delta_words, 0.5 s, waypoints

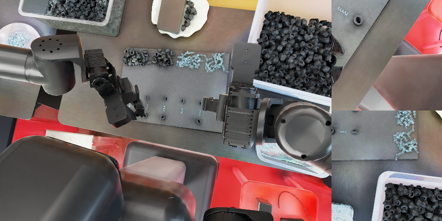R 61 670 80, 2 98 20, 99 1 -13, 94. L -220 795 72, 16 91 -37, -92 0 -40, 15. Camera 850, -16 98 10, 99 16 0

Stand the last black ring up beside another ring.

R right 0 tipaway 0 L right 90 near 10 tipnear 17 ccw 16 tipright 10 close 8
